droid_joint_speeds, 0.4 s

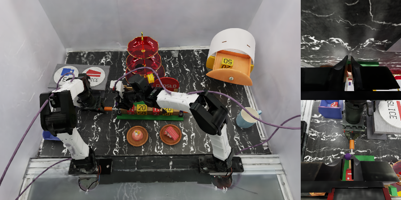R joints 54 115 81 5 -30 -17, 271 181 124, 6 90 -43, 100 -5 3, 16. L joints 6 102 63 -54 7 -82, 288 277 25, -4 -12 -99, 100 -4 -4, 5. Camera -189 3 940, 51 1 -86, -1 -100 -2

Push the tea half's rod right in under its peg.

[0.00, 0.00, -0.01, 0.01, 0.00, -0.01, 1.00, -0.07, -0.07, -0.02, 0.01, -0.01, -0.09, 0.96]
